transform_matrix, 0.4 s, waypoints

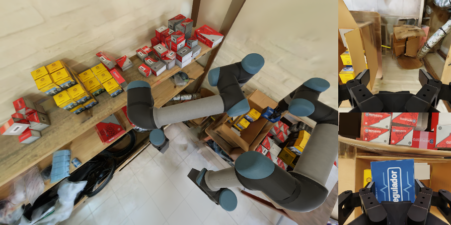R 628 -233 370, -1 -17 -98, -100 7 0, 64. L 480 104 472, 24 -3 -97, 12 99 0, 85. Camera -56 142 1049, 30 25 -92, 65 -76 1
right matrix: -0.066 -0.998 -0.007 0.628 -0.983 0.066 -0.174 -0.233 0.174 -0.005 -0.985 0.370; gripper: 0.064
left matrix: -0.964 0.120 0.239 0.480 0.117 0.993 -0.027 0.104 -0.241 0.001 -0.971 0.472; gripper: 0.085

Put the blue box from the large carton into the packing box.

right matrix: -0.118 -0.993 -0.016 0.602 -0.978 0.119 -0.173 -0.198 0.174 -0.005 -0.985 0.257; gripper: 0.065
left matrix: -0.964 0.120 0.239 0.480 0.117 0.993 -0.026 0.104 -0.240 0.002 -0.971 0.472
